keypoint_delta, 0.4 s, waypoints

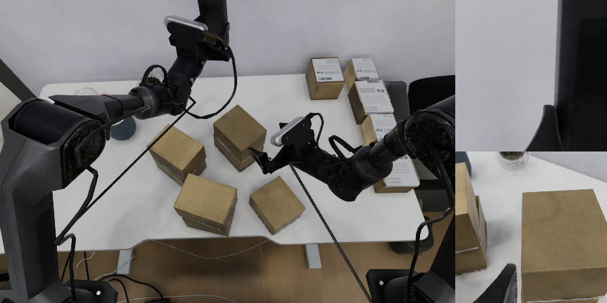R 82 586 353, -59 45 67, 75 1 66, 99. L -46 427 567, 40 -8 91, 92 0 -40, 62. Camera 770, -2 88 48, 100 3 0

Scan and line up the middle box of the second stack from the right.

R451577554499504497506504502 L500500500484500507516500493
